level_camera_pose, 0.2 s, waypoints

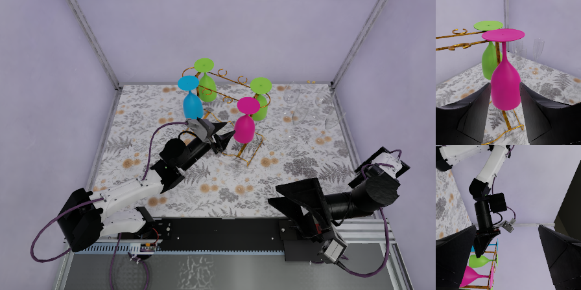R 133 529 165, -99 1 -13, -1 -100 -1, 90. L 27 635 434, 74 -21 63, 65 1 -76, 40. Camera 940, -1 86 50, 100 1 0
R533632291401501487499400499090 L507659358574479563565501424040

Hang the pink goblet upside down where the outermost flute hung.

R533632291401501487499400499091 L504661356575486564565501424040
